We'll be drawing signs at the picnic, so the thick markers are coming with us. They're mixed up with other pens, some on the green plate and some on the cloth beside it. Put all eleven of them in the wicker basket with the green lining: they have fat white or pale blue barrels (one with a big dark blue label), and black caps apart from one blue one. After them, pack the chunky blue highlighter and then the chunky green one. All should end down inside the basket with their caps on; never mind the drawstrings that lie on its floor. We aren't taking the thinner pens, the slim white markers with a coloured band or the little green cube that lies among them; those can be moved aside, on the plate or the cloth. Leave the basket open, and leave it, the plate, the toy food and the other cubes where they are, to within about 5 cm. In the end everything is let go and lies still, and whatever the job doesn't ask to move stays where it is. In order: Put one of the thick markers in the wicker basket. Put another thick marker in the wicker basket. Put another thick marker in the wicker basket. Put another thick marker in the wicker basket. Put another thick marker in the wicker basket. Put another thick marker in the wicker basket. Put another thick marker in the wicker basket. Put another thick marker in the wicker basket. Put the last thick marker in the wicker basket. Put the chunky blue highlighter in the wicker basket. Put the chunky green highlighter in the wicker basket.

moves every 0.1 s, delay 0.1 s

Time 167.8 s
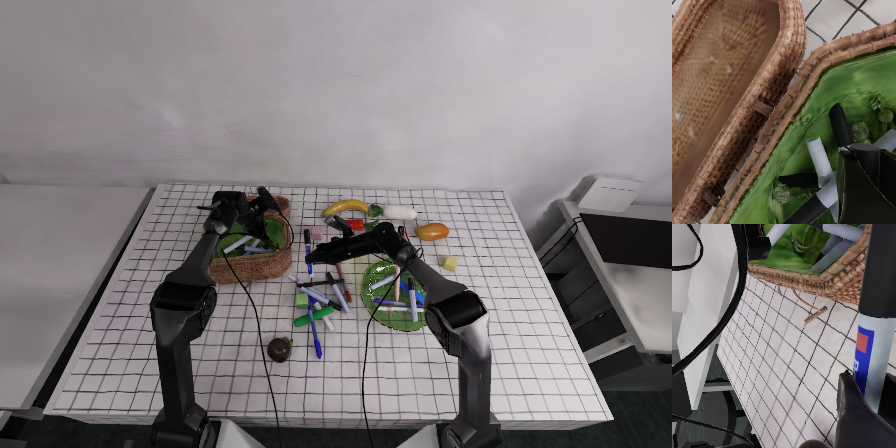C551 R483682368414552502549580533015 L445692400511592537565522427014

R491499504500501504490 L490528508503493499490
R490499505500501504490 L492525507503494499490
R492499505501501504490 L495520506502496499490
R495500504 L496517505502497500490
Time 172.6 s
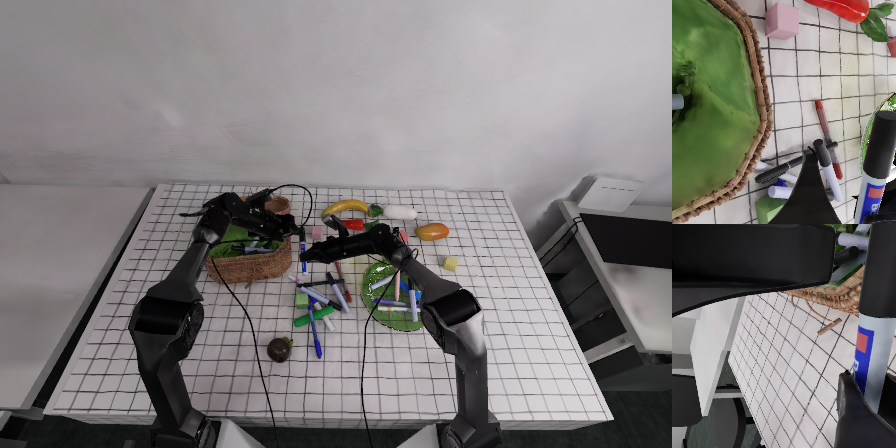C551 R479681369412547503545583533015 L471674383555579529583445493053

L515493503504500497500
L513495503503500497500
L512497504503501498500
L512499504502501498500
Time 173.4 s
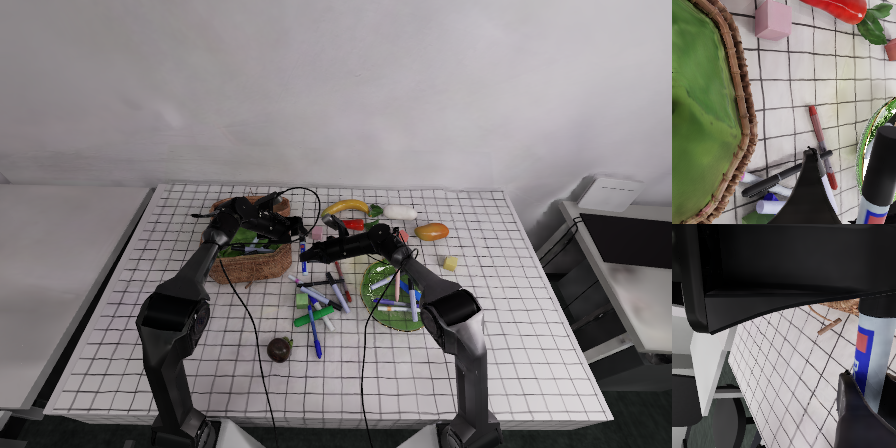C551 R479681369412547503545583533015 L476678385556578529582444494053

L511495503503501498500
L511496503503501498500
L511495503503501498500
L509494502503501498460
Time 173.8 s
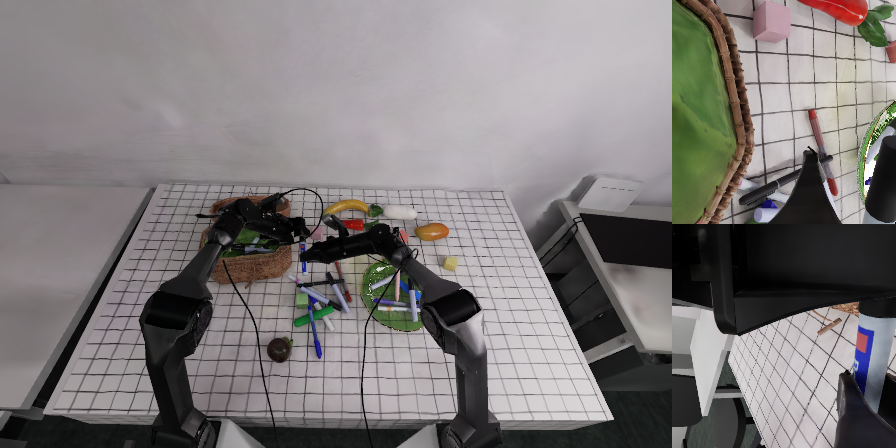C551 R479681369412547503545583533015 L478680386556578530582443494053

L508492501502501498460
L507490501503501498470
R501497501 L503491502503500499489
R501496502 L502492502503500499495
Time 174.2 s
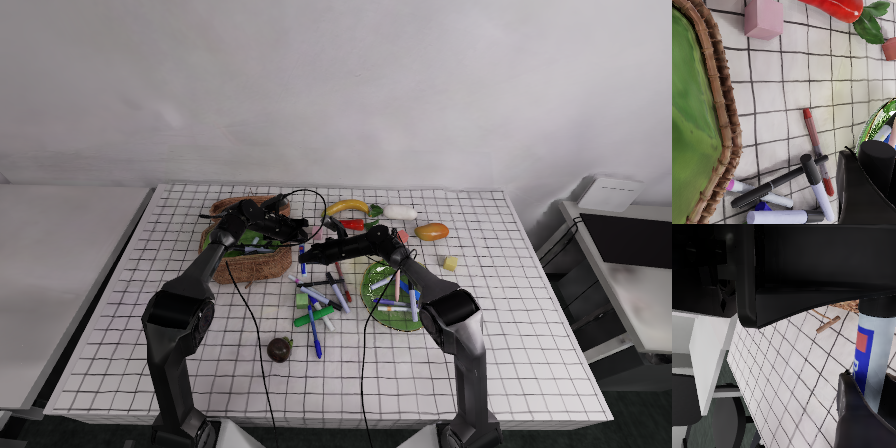C551 R479683368412547503545583533015 L480680386557577529582443493014

R501496502 L501492502503500499495
R501496502 L501492502503500499495
R501496502 L501492502
R501496501 L501493502
R500497501 L500494501
R500498500 L500495501
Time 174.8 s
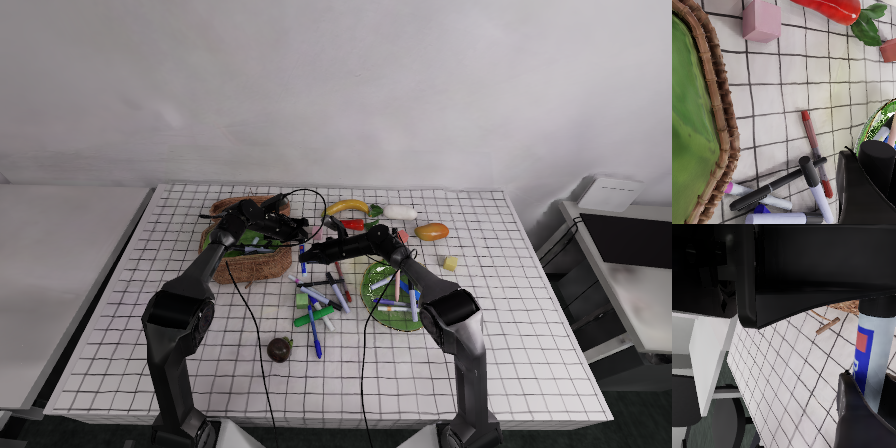C551 R479682369412547503545583533015 L480680386557576530581442492014

R500498500 L500495500
L500497500
hold
hold
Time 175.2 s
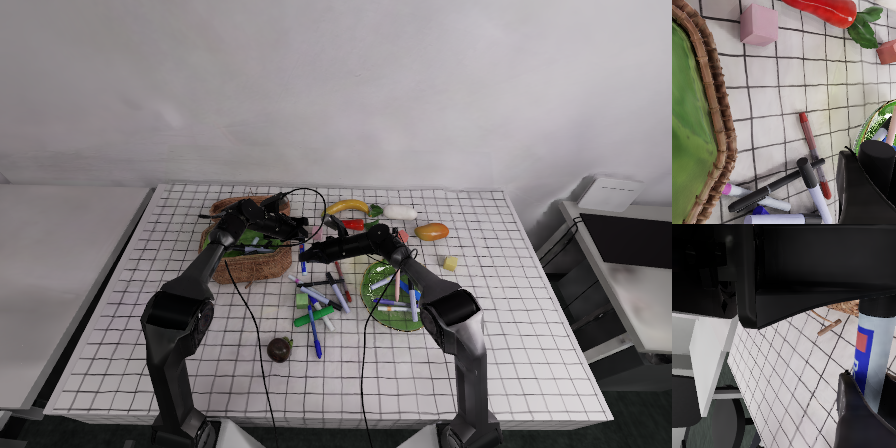C551 R479681369412547504545583533015 L480679386557576531581442492014

hold
R500500500499500500516
R500500500500500500516
R511497498499500498511 L490498506503503504490
R523494497499500496500 L480497512507505507490
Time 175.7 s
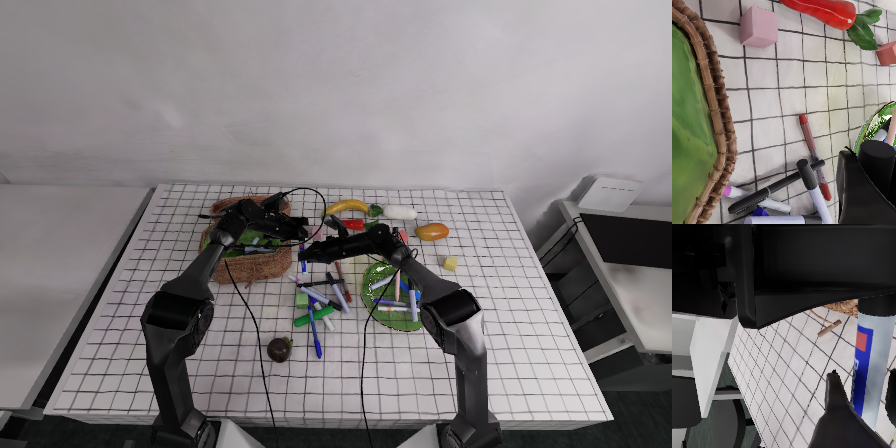C551 R479681369412547504545583533029 L480678387557576532581442491014

R534496493498501492500 L472492515510509513490
R540502489496501488500 L467492515510511518490
R542509485494501485500 L469492513509512521490
R542512483494502484500 L470492511508512522490
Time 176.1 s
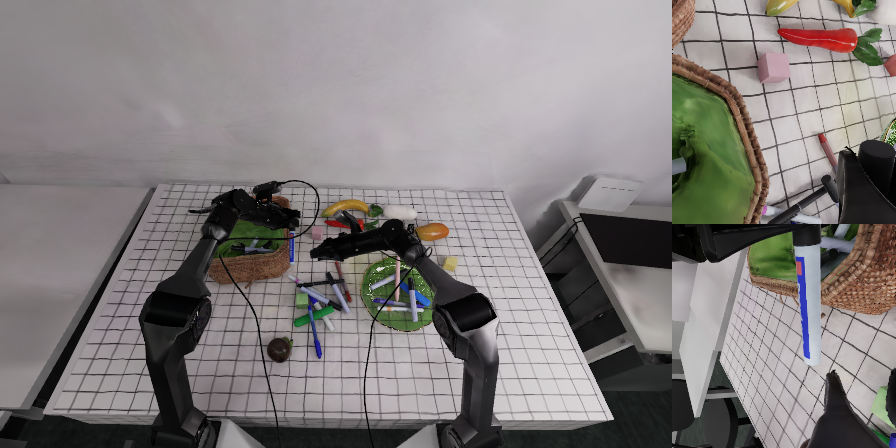C551 R490677369415553506552579531029 L473672393551577538586454477014

R542513482494503483500 L472496511507512522490
R542514482494503482500 L472500512506512522490
R542514482494503481500 L473507513506512522490
R543515482493504481500 L473513513505512522490
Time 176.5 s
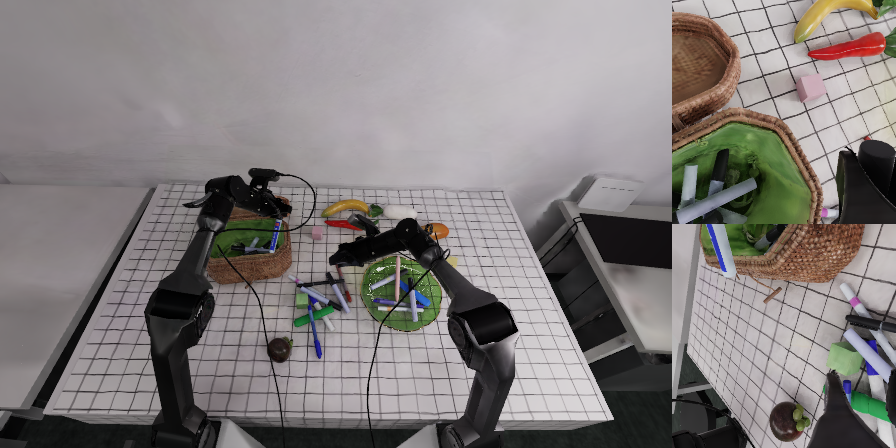C551 R503679364426567506566571525029 L465666398540581543589478460014

R543516482493504481500 L473522512504513522490
R543516482494505480500 L473529511502513523490
R543516483494505480500 L475539508498513522490
R543516483495505480500 L476545506495512521490
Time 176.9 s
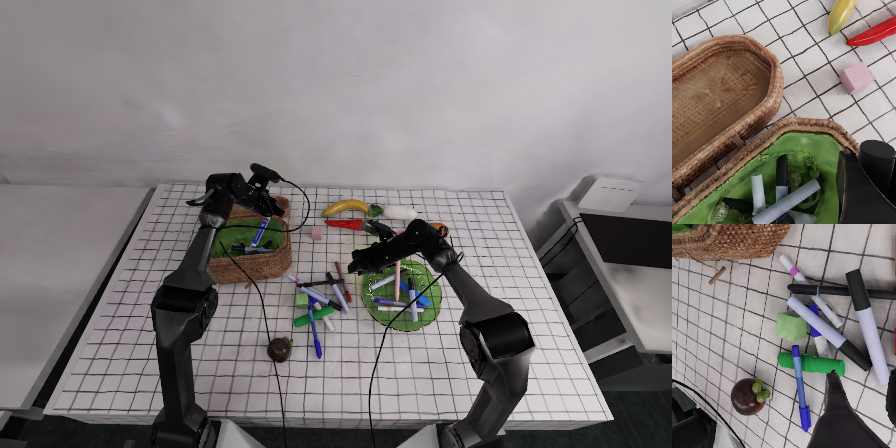C551 R516682359441581506580557517029 L457670402527585545584501446014

R544516483495505480500 L479550501492511518490
R544516482495505480500 L481552498490509516490
R544516482495506481500 L484553495489508514490
R544516482495506481500 L486555493488507513490
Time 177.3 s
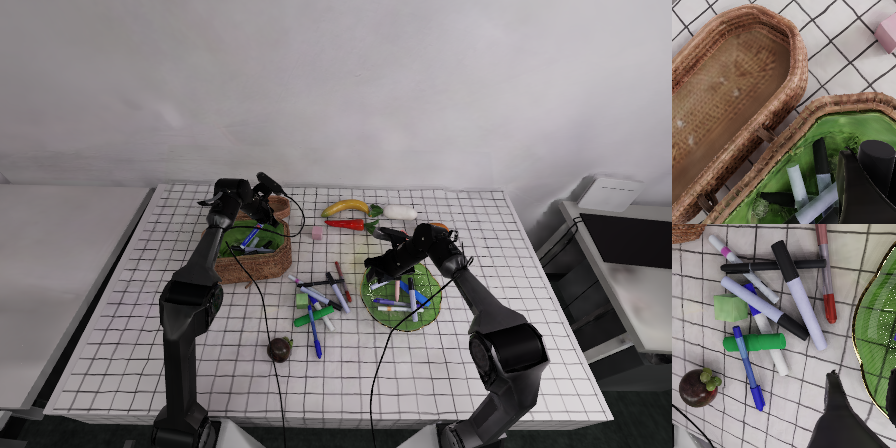C551 R530684354459591506591540510029 L452682404517591539575514436014

R544517483495506481500 L489551493488505510490
R545516483496506480500 L491546494489503509490
R545517483496506481500 L493536494492502506490
R542516484496505482500 L495528494493501505490
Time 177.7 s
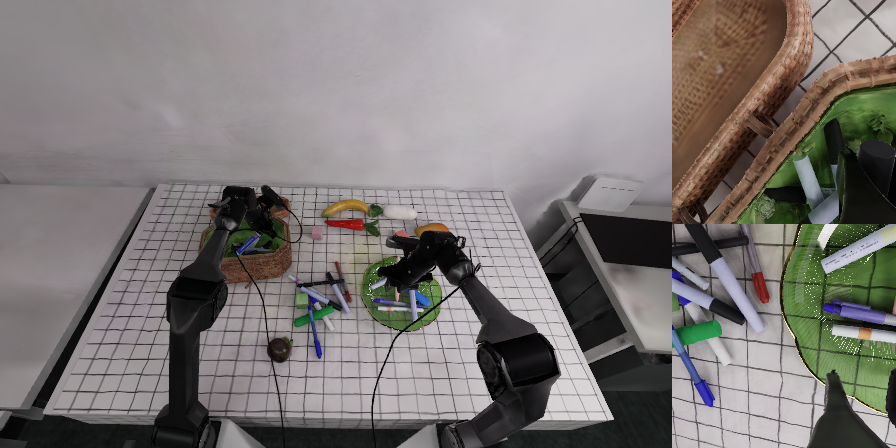C551 R543688349477597505597523503029 L448695403510595530571515431014

R531513488496504487500 L497520495495501503490
R525512490497503490500 L498519497496501503490
R522511490497502491500 L499520497496501503490
R520511491497502492500 L499522497495501503490
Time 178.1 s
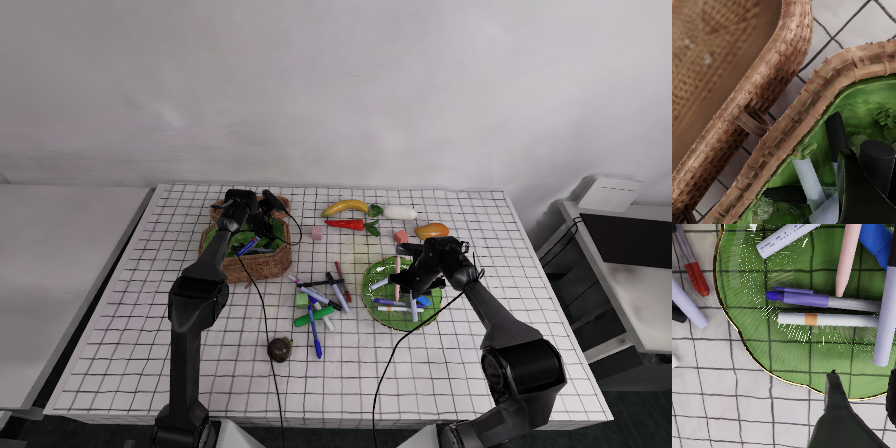C551 R552691346490599503599510498029 L448699402508596528570514430014

R518510493497502493500 L499524497495501503490
R515510494498501494500 L500524497496501503490
R514510494498501495500 L501523498497500503490
R511508495498500496500 L501519497497500503490
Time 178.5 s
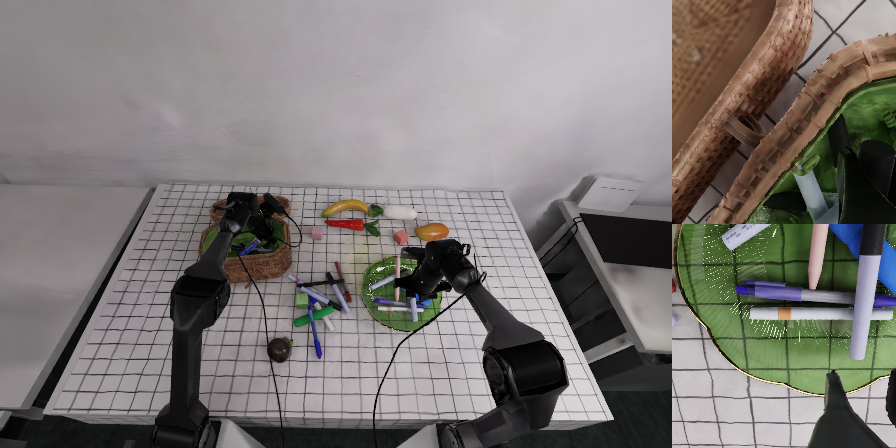C551 R556693344496600501600504496029 L447703402507596526569514429014

R510508495498500496500 L501515497497500502490
R509508496499500497500 L500513496496500502490
R509509496499500497500 L500512496496500502490
R509510497 L500512496497500502490
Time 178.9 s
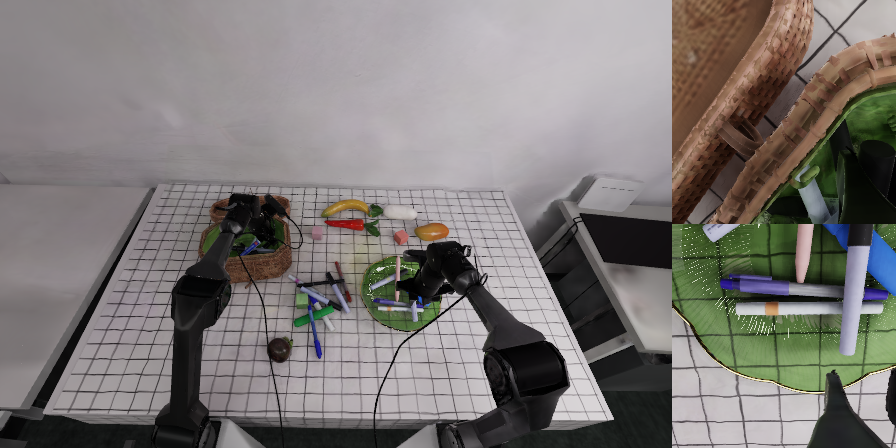C551 R558694343498600499600502496029 L448704403507596526569515429014

R509510498 L500511496497500502490
R508510498 L500510496497500501490
R506508499 L500509496497500501490
R505506499 L500507497
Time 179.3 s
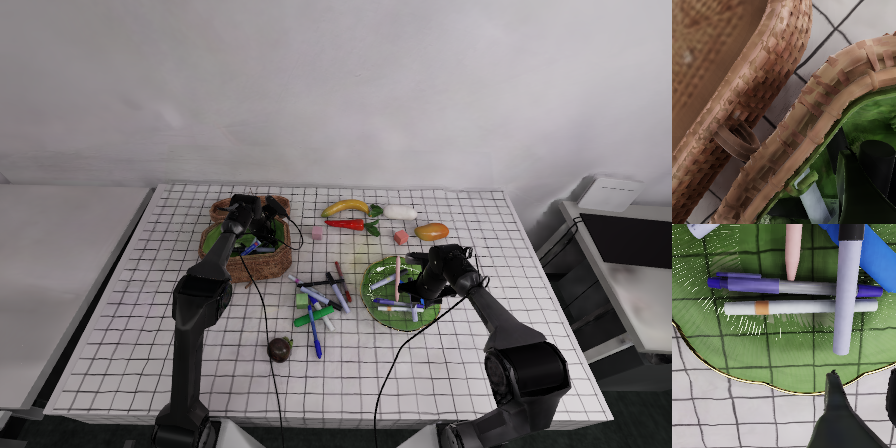C551 R560696342498600499600502495029 L448705403506596526568515428014

R504505499 L500505497
R504504499 L500504498
R504504499 L500502499
R503504499
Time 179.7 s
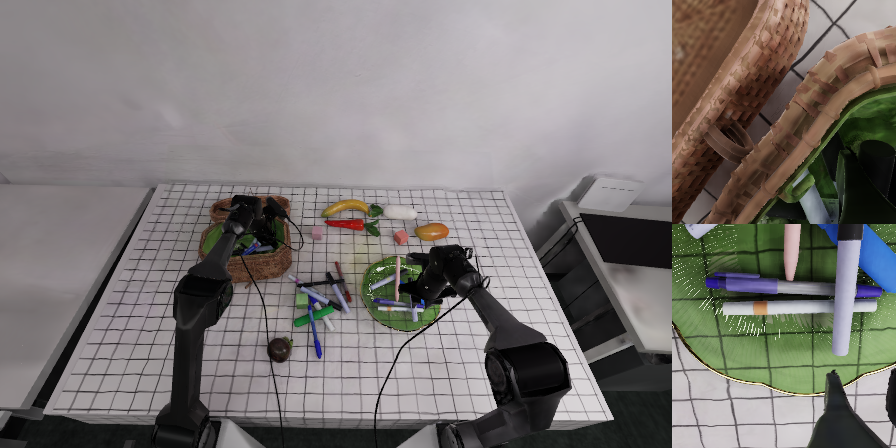C551 R560696342498600499600502495029 L447706402505597524568515428014

R503504500
R502503500
hold
hold
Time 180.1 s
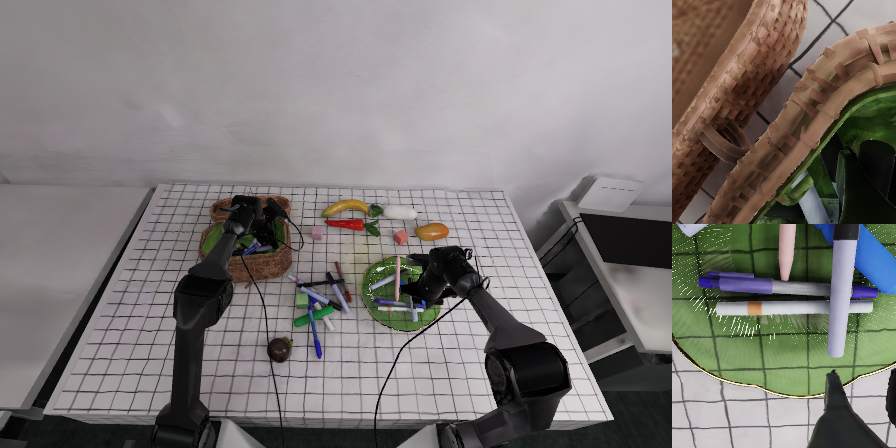C551 R561697342499600499600501496029 L447707402505597524568514428014

hold
hold
R500512500 L500499500500500500519
R500524500 L500499500500500500519
R500535501 L500485497501498499513
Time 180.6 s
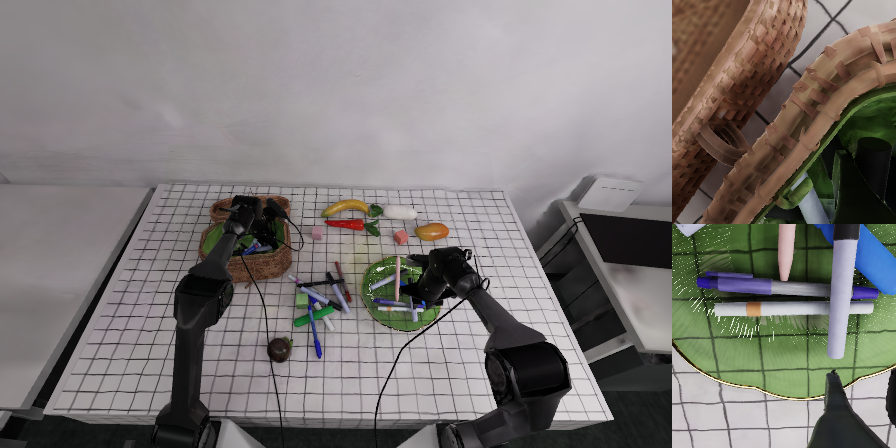C551 R561698342500600500600500496029 L447708401505597523568513428024

R500539501 L500468495503497497500
R499536502 L503456490504492495500
R499531502 L507449486505488493500
R499524501 L508456486505487492500
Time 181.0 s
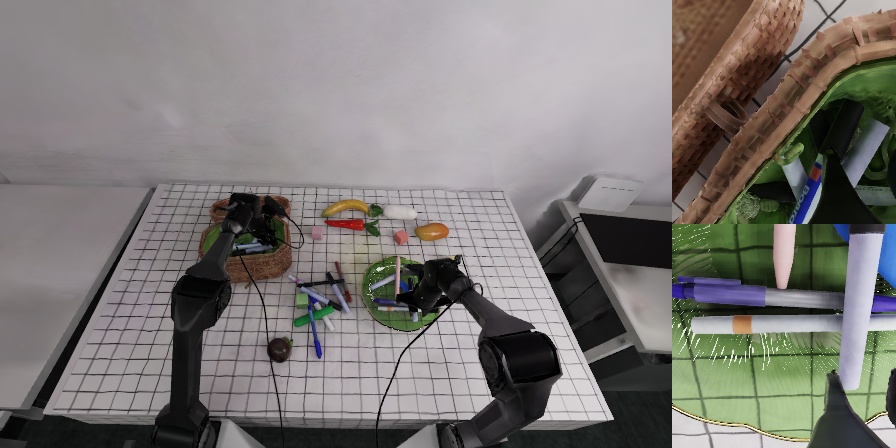C551 R561710342500600499600500495029 L447701399505597523573512432031

R499519501 L514461483504485492500
R499516500 L518464480503483491500
R499511500 L524466479502480490500
R499506500 L527468478502479490500
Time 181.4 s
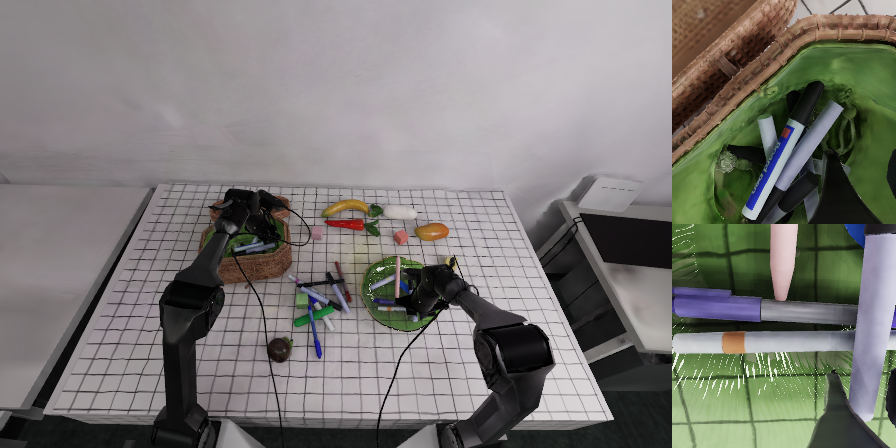C551 R561716342500600500600500495029 L451691394508596527584508447031

R499504499 L530475477501478491500
R499503499 L531481476499478492500
R499503499 L531487477499478493500
R499503499 L531490477498478493500
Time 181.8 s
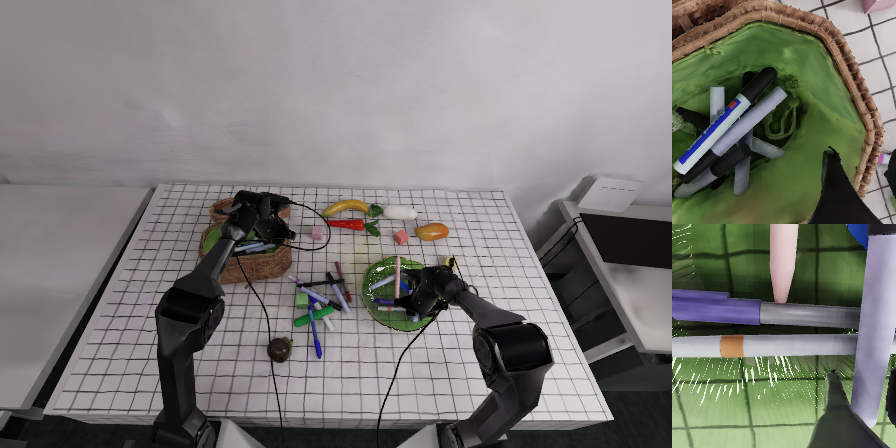C551 R561716342500600500600500495029 L462685386510596527595498470031

R499502499 L531494477498478494500
L531495477499478494500
R499500500499500499479 L531498477499478495500
R499500500500500499479 L531499479499479495500
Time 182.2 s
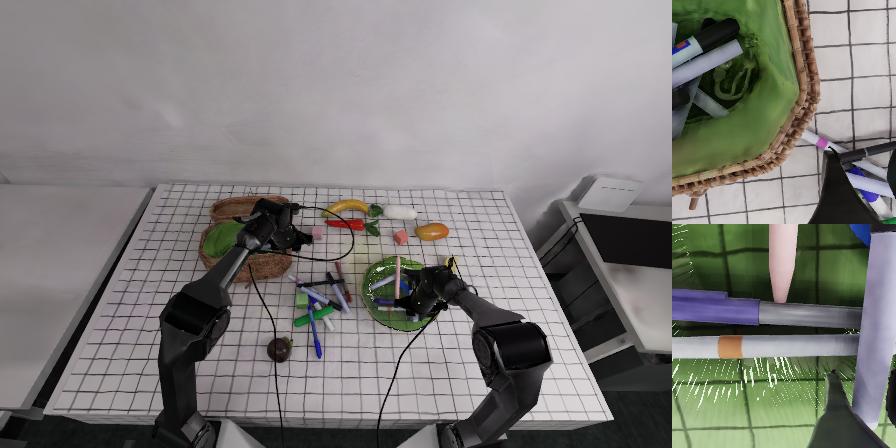C551 R561717342500600499600500495023 L473686377509596525600492495031

R500500500500501500490 L532500481500480495500
R500499500500501500493 L532501482500480495500
R500490500500501500493 L532503482500481495500
R499481500500500500493 L532505483500481496500
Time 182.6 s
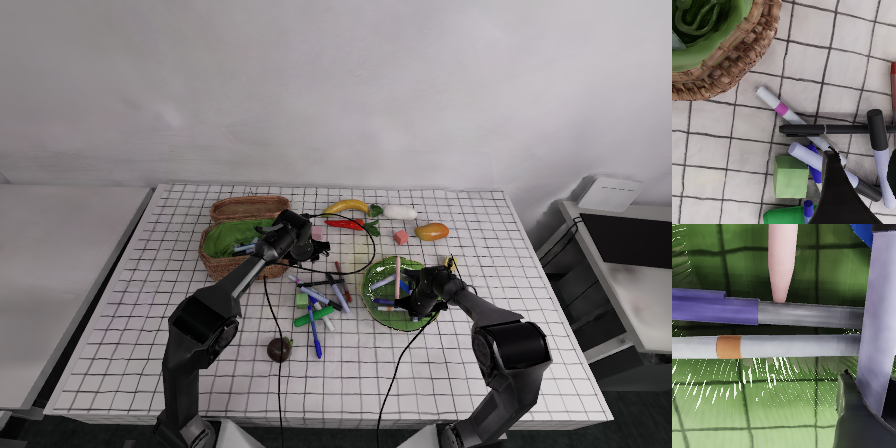C551 R561717342500600499600500496015 L484688369507597523598488518031

R497467501 L530509485500483496500
R496456502 L529512487500485497500
R496461502 L521510491500490498500
R493465502 L515507495501493499500
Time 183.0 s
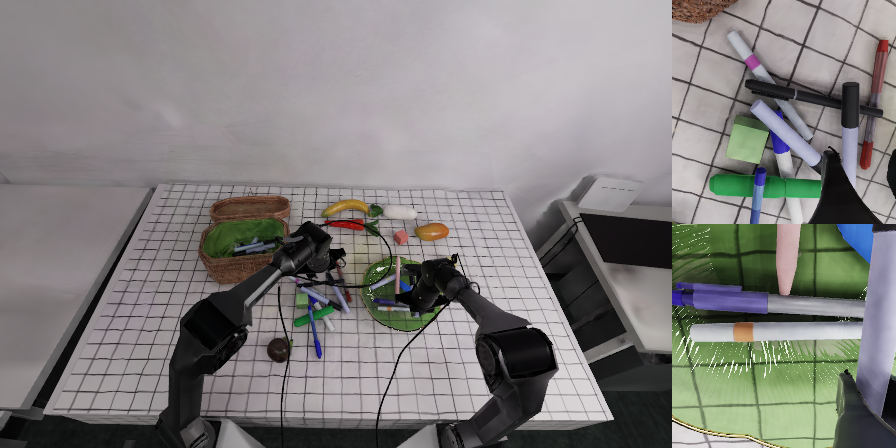C551 R561709343500600499600500496015 L494691363506597522592486537031

R491470502 L511504498501495499500
R491472502 L509503500502496499500
R495480501 L509502500502497499500
R498487500 L509502501502498499500
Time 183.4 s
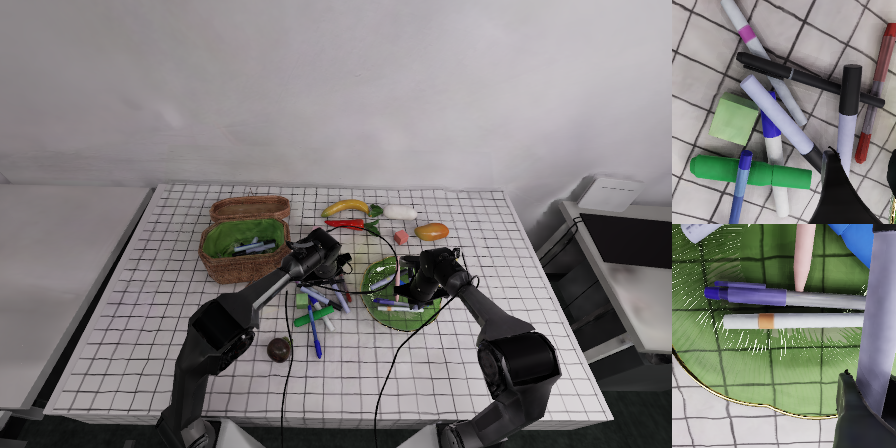C551 R558701344500600499600500496015 L497694360505598521589487543031

R500492500 L509502501502498499500
R500493500 L510502501503499498500
R500493501 L507499503503499498500
R500493501 L507500503503500499500
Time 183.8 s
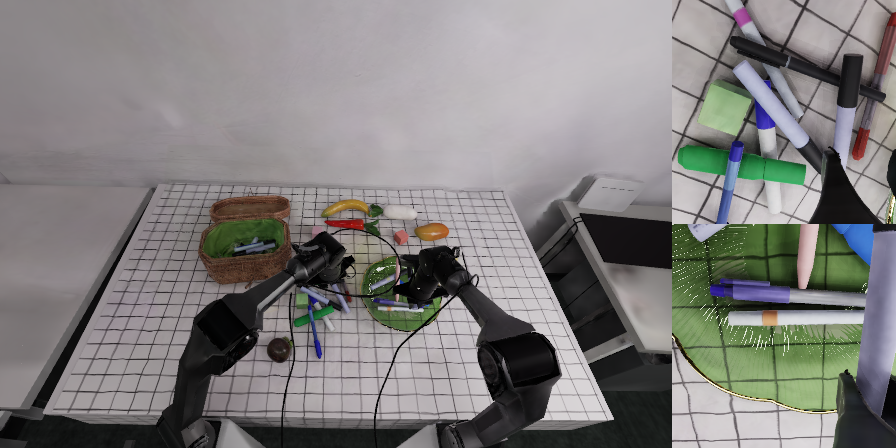C551 R557700344500600499600500496015 L500696359505598520588486546031

R500494501 L506502502
R500496500 L506502502
R500498500 L506502502
L506502503503500499500
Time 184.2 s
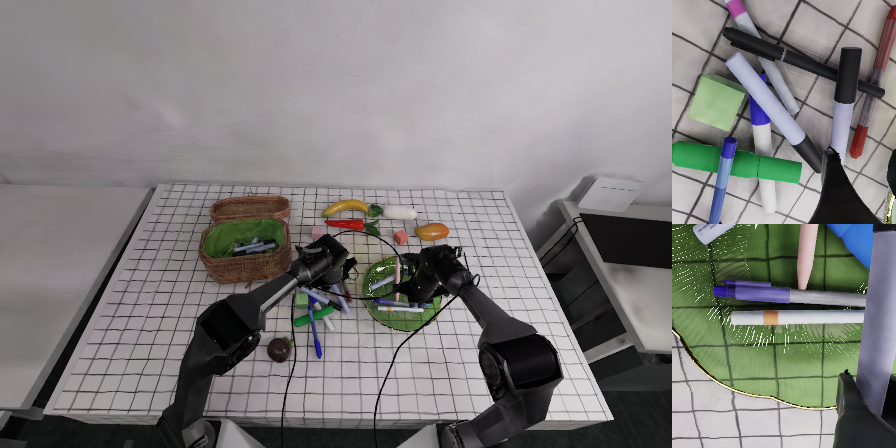C551 R557699344500600500600500496015 L501697359505598520587486547031

L505502503503500499500
L504501503
L502500503
L501499503
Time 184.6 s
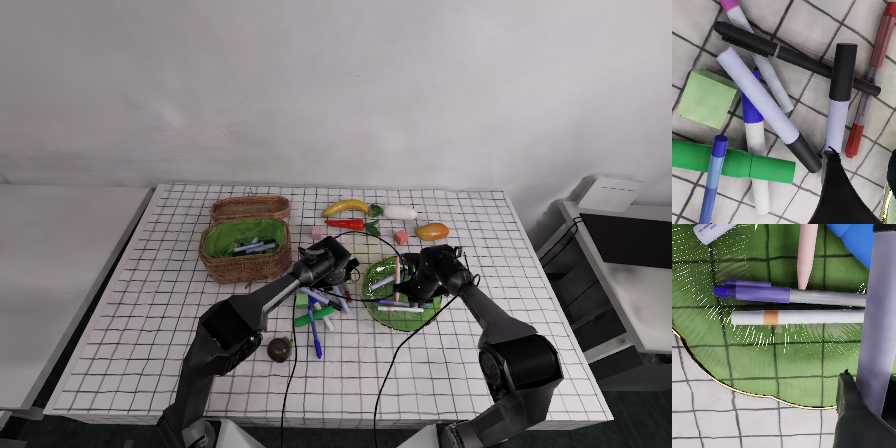C551 R557698344500600500600500496015 L502698359505598521587485547031

L500498503
L500498503
L500498502
L500498501
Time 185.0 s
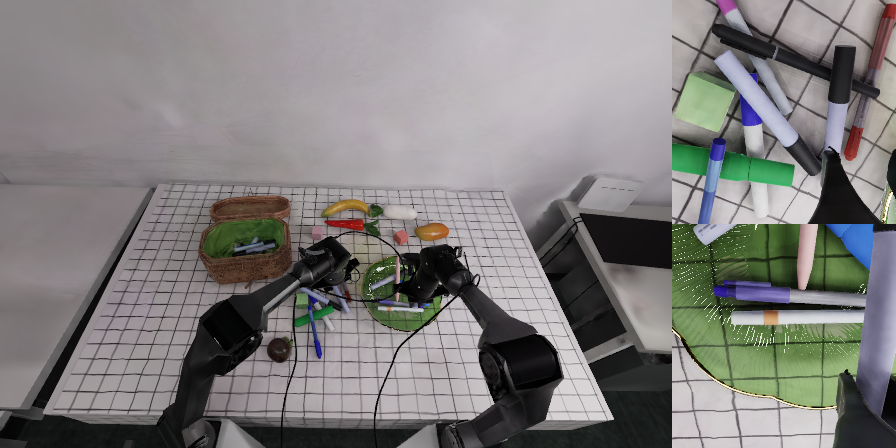C551 R557698344500600500600500496015 L502699359505597522587485547031

L501498500
L500498500
L500498500
L500498500
L500498500
L500498500
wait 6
L501512503
L502523506
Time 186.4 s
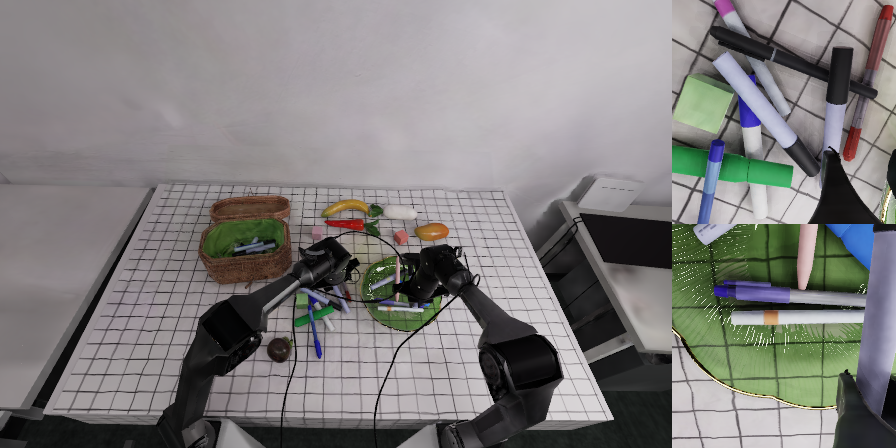C551 R557698344500600500600500496015 L503699359505597523587484547031

L502533509
L501541510500500501500
L499543511
L499540511
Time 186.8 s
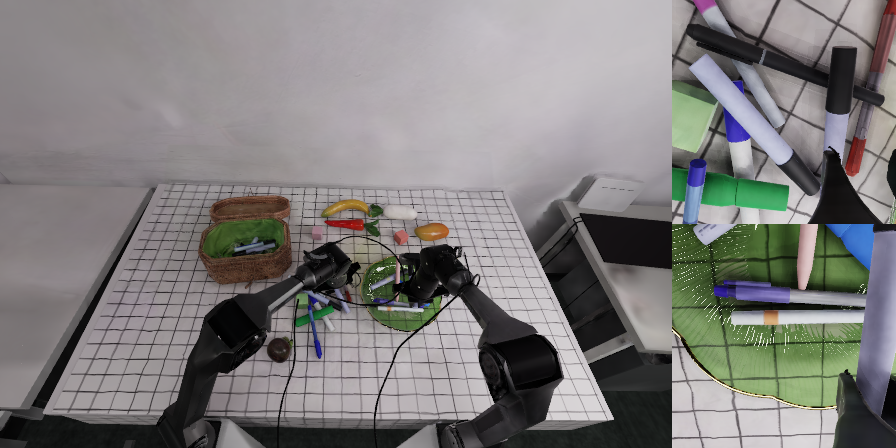C551 R557698344500600500600500496015 L504707361507597524588483545031

L499532509
L497525508
L497517505
L496511504
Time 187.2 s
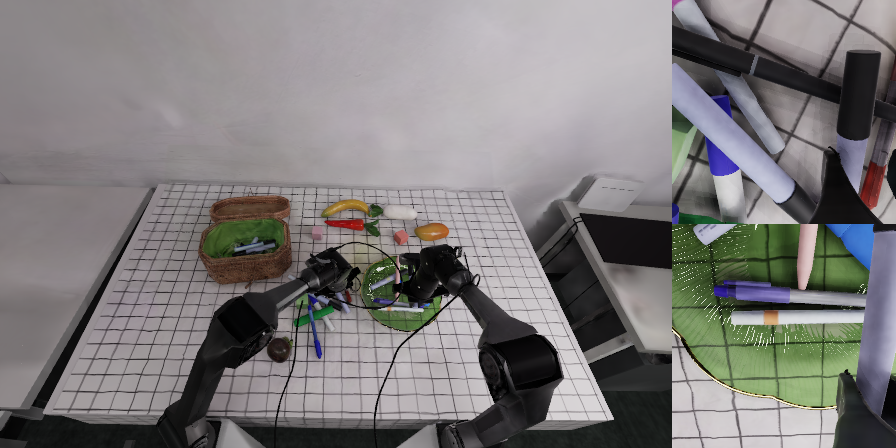C551 R557698344500600500600500496015 L505715363507597524588483544031

L496509502
L496508502
L496508502
L496508502
L497507502
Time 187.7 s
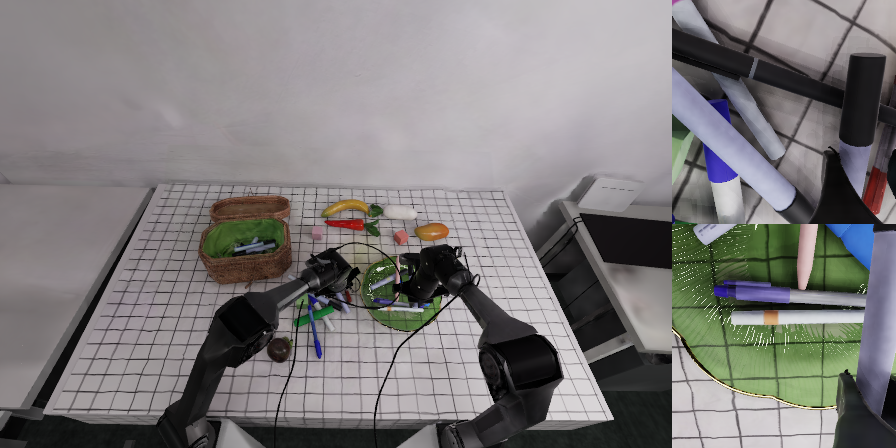C551 R557698344500600500600500496015 L505716363506597524588483545031

L498504501
L499502501500500500477
L500500500500500500477
L500499500500500500489
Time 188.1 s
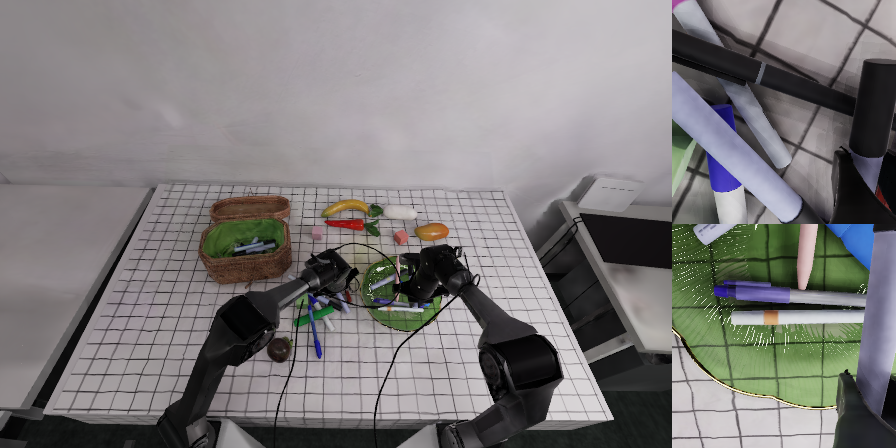C551 R557698344500600500600500496015 L504717364506597523588484546017

L500500500500500500494
L500500500500500500494
L500500500500500500494
hold
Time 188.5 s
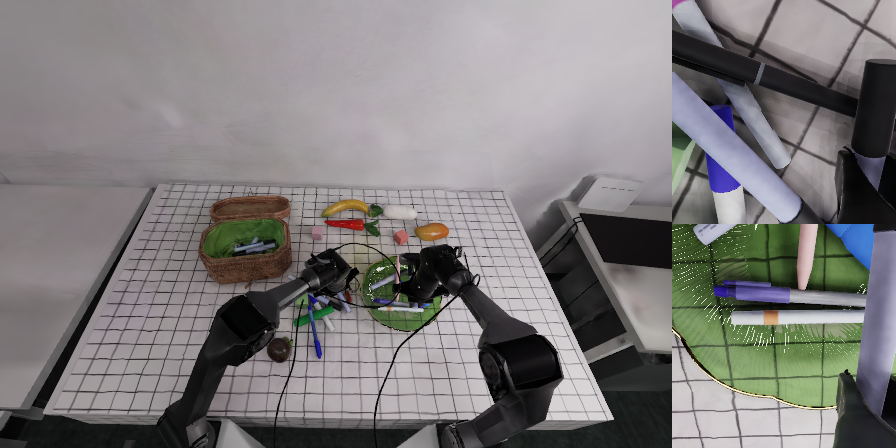C551 R557698344500600500600500496015 L504717364506597523588484546015

hold
L500491499
L499481499
L496466500
L495451501
L491447503
L488450504
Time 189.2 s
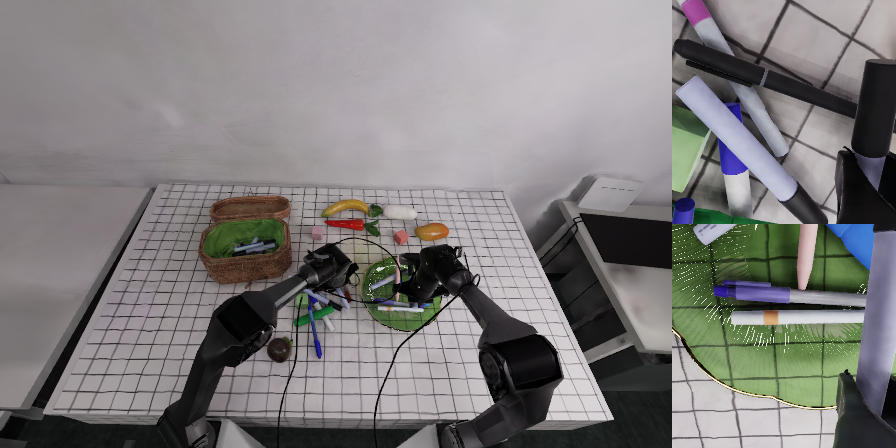C551 R557698344500600500600500496015 L503709364504597524587485546015

L491467501
L496481499
L501489498
L503491497
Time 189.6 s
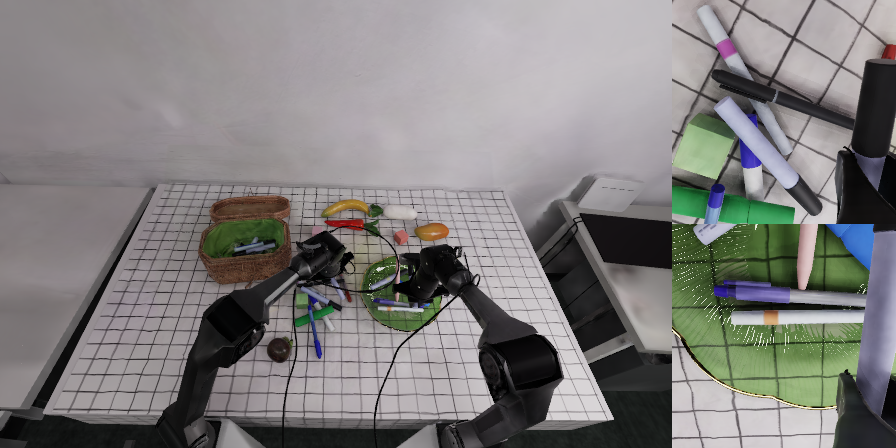C551 R557698344500600500600500496015 L499701366503597524587485547015

L504491497
L503492497
L503493498
L502494498
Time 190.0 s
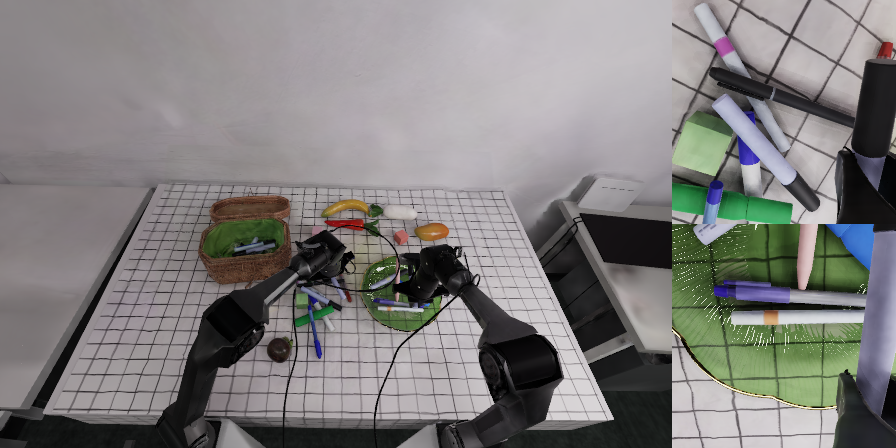C551 R557698344500600500600500496015 L499700366504597524587485547015

L501496499
hold
hold
hold
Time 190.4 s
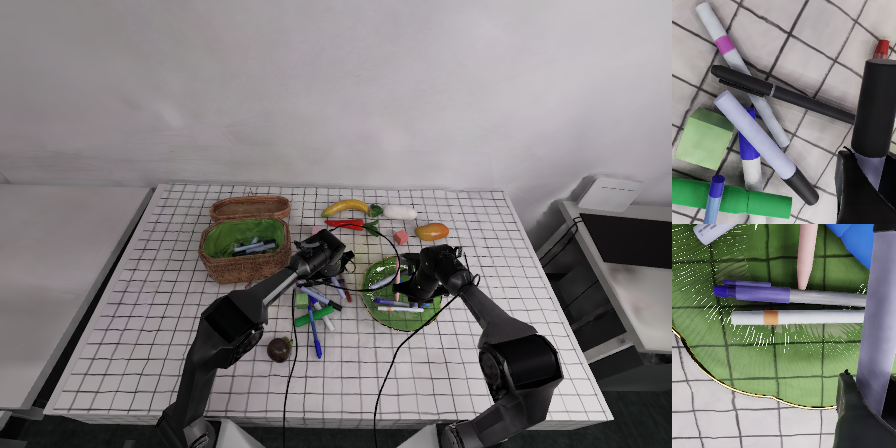C551 R557698344500600500600500496015 L499699366505597524587484546015

hold
R494489500500500503490 L494490503
R488478501501499505490 L486480506501499500490
R475476503501497511490 L476475511501497499490
R463479504501495515490 L468476514502495498490
R456486504500493517490 L463480517502493498490
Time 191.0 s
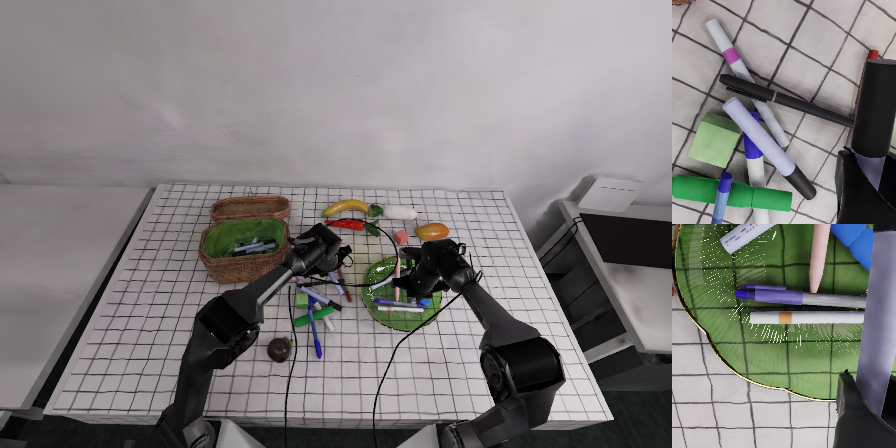C551 R554693346495600502600505497015 L496693367506597525587483547015

R453489505500492518490 L463483517502493498490
R453493506499492518490 L462488516501492498490
R453496506498493518490 L462490516500492498490
R452496507497493518490 L461492516500492498490
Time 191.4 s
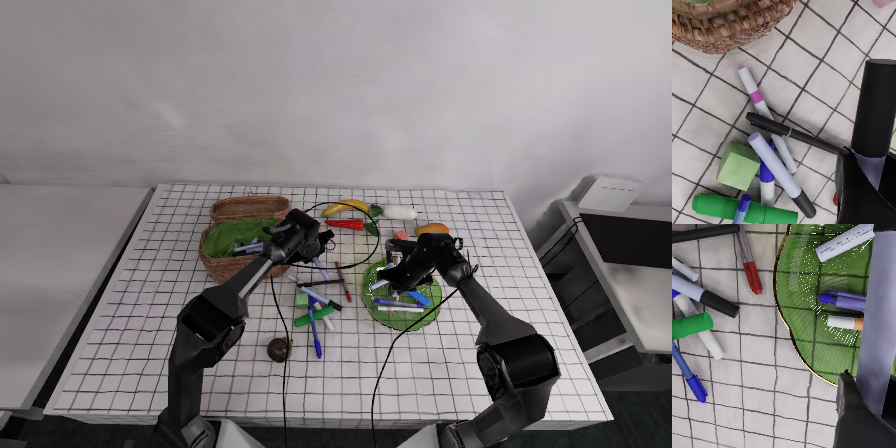C551 R540688348476597502597524504015 L485686374507596528582478553015

R452496508498493518490 L461492516501493498490
R452496509498492518490 L462491517502493497490
R452496509498493518490 L462491518502492497490
R452496509499493518490 L462493519502492497490
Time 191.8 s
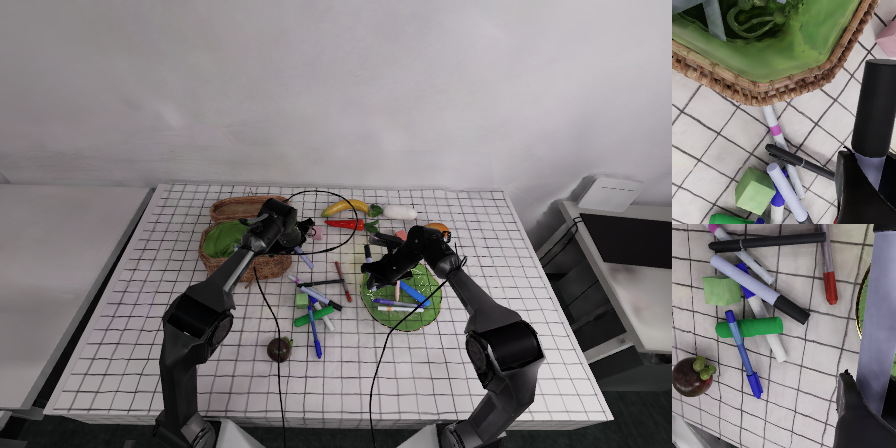C551 R525687352458591498590542511015 L473682379507595530576475560015

R452496509499493518490 L462493520502492497490
R452495509500493518490 L462493519503492497490
R453495510500494519490 L462495519502492497490
R453495510501494519490 L461498519502493497490
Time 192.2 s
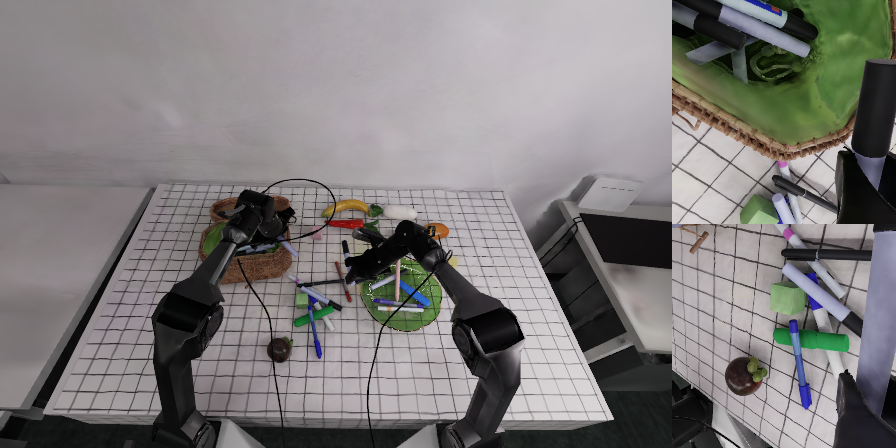C551 R510685354442581493580558517015 L460679385508594533570471566015

R452495512501495519490 L461500520502493497490
R452495513502496519490 L461508518500493499490
R453494513502496519490 L462514518499493499490
R453494513502496519490 L464523515497495501490
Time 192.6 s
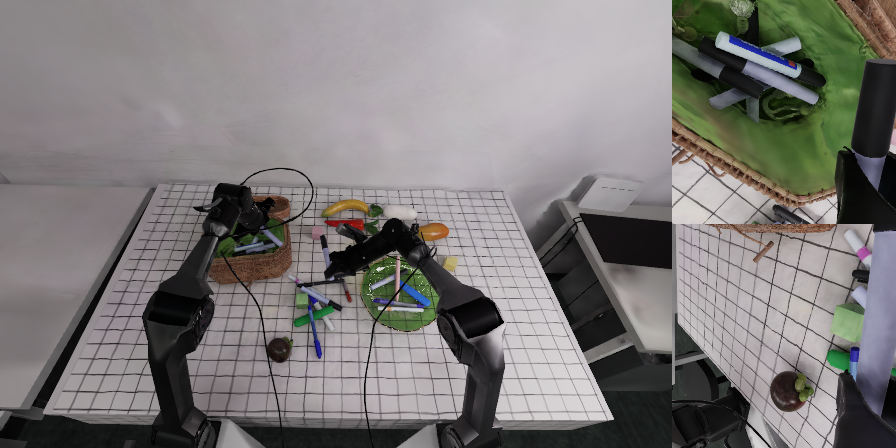C551 R496684358428569490566572522015 L448677391508593536563468570015

R453493513502496519490 L466529513495496502490
R453493513502497519490 L472537508493499504490
R454493512502497519490 L477542503491501505490
R460494511503498517490 L482546500490503505490
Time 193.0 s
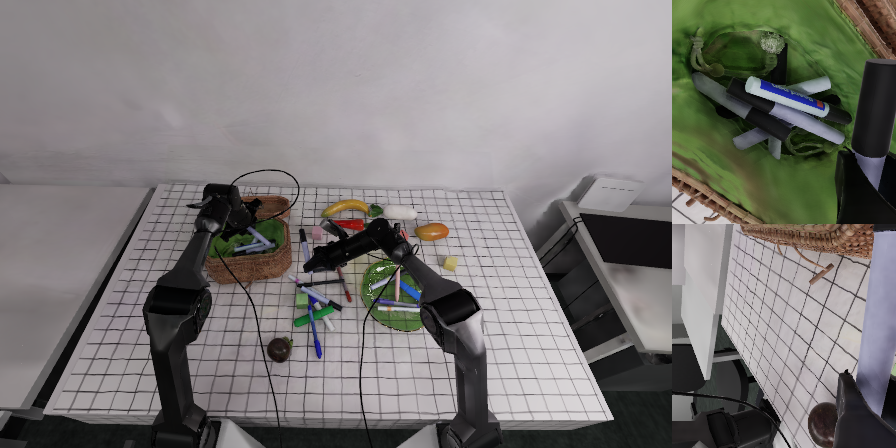C551 R481683361417554487550583526015 L438685395505595531561472574015

R467495510502499515490 L485546498490504505490
R478496508502500510490 L488537497492503505490
R484496507501500508490 L490531498493503504490
R487497507501500506490 L491528500494502504490
